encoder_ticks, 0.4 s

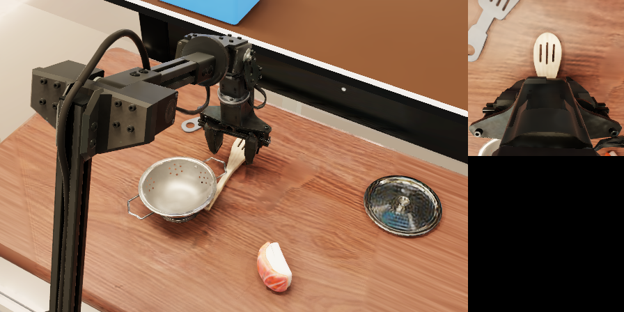R joints 5 25 1 2 63 -3, 371 25 31, 2 0 -100, 8 -100 1, 44. Camera -142 -250 642, 60 32 -73, 47 -88 0
2105,2332,2063,2073,2769,2018,44

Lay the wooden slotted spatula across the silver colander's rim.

2102,2344,2078,2080,2743,2017,44
